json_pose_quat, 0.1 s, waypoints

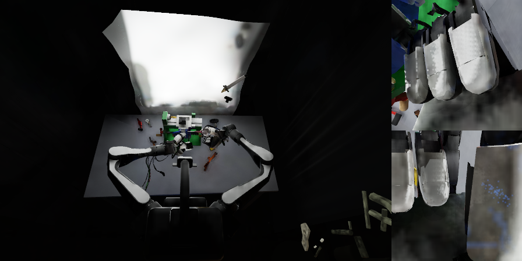R 503 -102 132, 83 52 -22, 25 0 97, 14, tips 40 93 67, 43 53 72, 26 76 4, 40 74 -8, 53 73 -26. L 487 22 112, 100 -4 -2, -2 0 -100, 16, tips 37 -94 69, 36 -51 71, 20 -73 12, 33 -72 -2, 47 -71 -16. Camera -172 -18 1301, 51 -3 -86, -1 -100 2
{"right": {"position": [0.503, -0.102, 0.132], "rotation": [0.266, 0.423, 0.656, 0.566], "gripper": 0.014, "thumb": [0.040, 0.093, 0.067], "index": [0.043, 0.053, 0.072], "middle": [0.026, 0.076, 0.004], "ring": [0.040, 0.074, -0.008], "little": [0.053, 0.073, -0.026]}, "left": {"position": [0.487, 0.022, 0.112], "rotation": [0.484, -0.495, 0.515, -0.506], "gripper": 0.016, "thumb": [0.037, -0.094, 0.069], "index": [0.036, -0.051, 0.071], "middle": [0.020, -0.073, 0.012], "ring": [0.033, -0.072, -0.002], "little": [0.047, -0.071, -0.016]}}

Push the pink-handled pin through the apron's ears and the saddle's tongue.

{"right": {"position": [0.503, -0.107, 0.131], "rotation": [0.270, 0.427, 0.658, 0.559], "gripper": 0.000, "thumb": [0.040, 0.094, 0.067]}, "left": {"position": [0.489, 0.022, 0.113], "rotation": [0.486, -0.499, 0.515, -0.500], "gripper": 0.000}}
